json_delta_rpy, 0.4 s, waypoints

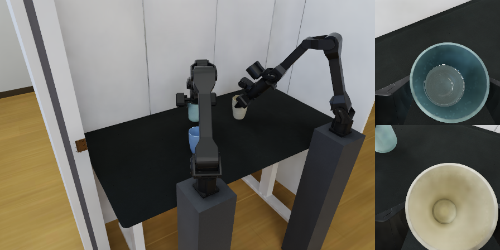R 412 -140 116, 57 27 -78, 42 -91 -1, 72. L 502 65 117, 56 -29 -77, -47 -89 -1, 66. Camera -555 718 799, 73 -42 -54, -50 -87 0

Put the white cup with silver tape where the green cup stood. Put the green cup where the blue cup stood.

{"right": {"position": {"x": -0.2, "y": 0.4, "z": 5.4}, "rotation": {"roll": 0.0, "pitch": 0.0, "yaw": 0.1}, "grip": 0.76}, "left": {"position": {"x": 3.0, "y": 67.8, "z": 1.1}, "rotation": {"roll": -0.1, "pitch": -0.1, "yaw": 6.5}, "grip": 0.69}}
